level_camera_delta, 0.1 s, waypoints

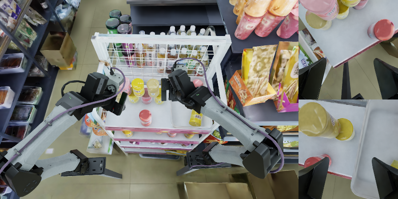R 96 698 397, -20 70 69, 98 13 16, 79. L -162 679 338, 38 76 53, 83 -4 -55, 86. Camera 896, -1 89 46, 100 1 0

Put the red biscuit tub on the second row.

R558528476476523482499 L549526500509509494501
